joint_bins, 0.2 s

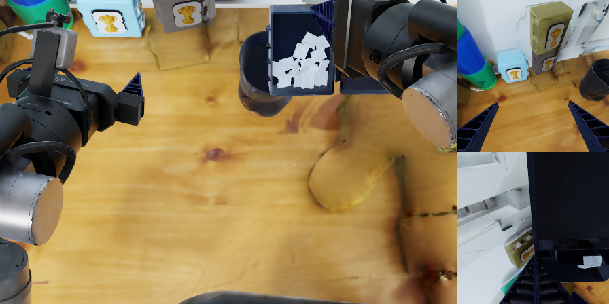R joints -43 -33 16 -106 -43 73 25, 531 -75 257, 63 38 -68, -70 -8 -71, 3. L joints -9 8 7 -137 14 84 92, 439 209 222, 79 -14 -59, -15 -99 3, 103. Camera 144 13 926, 27 2 -96, 8 -100 0

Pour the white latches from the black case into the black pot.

136 136 134 124 150 101 123 0 128 128 128 128 128 128 128 255
